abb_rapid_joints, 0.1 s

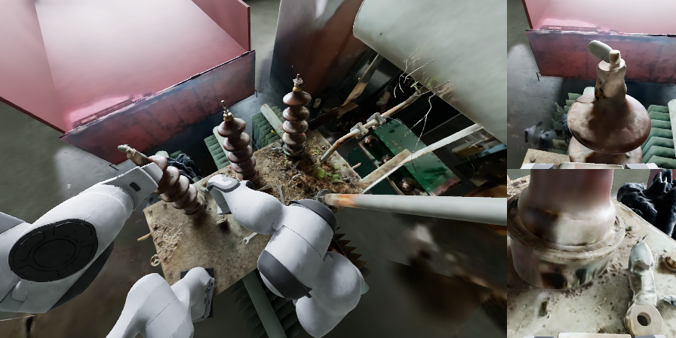R joints 32 29 12 -122 100 158 -91, 419 147 86, 7 68 -73, 99 -12 -2, 38. L joints -50 -61 21 -141 58 97 -26, 365 302 550, 55 39 -74, 58 -82 0, 36. Camera 209 -42 962, 39 -3 -92, -9 -100 0
T_ROB_R: MoveAbsJ [31.8,28.7,12.4,-122.2,100.2,157.7,-90.6], vmax, fine, tool0;
T_ROB_R: g_MoveTo 38.5;
T_ROB_L: MoveAbsJ [-49.6,-60.5,21.4,-141.3,58.5,97.2,-26.2], vmax, fine, tool0;
T_ROB_L: g_MoveTo 36.0;

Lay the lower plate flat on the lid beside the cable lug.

T_ROB_R: MoveAbsJ [31.9,34.0,12.0,-118.2,105.6,158.3,-97.1], vmax, fine, tool0;
T_ROB_R: g_MoveTo 33.9;
T_ROB_L: g_MoveTo 25.5;
